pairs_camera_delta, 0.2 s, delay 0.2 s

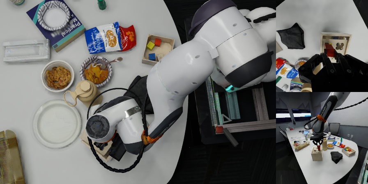R -113 159 1189, 1 18 98, -58 80 -14, 29. Camera 1403, 0 -19 -98

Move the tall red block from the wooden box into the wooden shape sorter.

position x=-6 y=+6 z=+19 rotation rx=+0.0 ry=-0.7 rz=-0.9 grip=-29
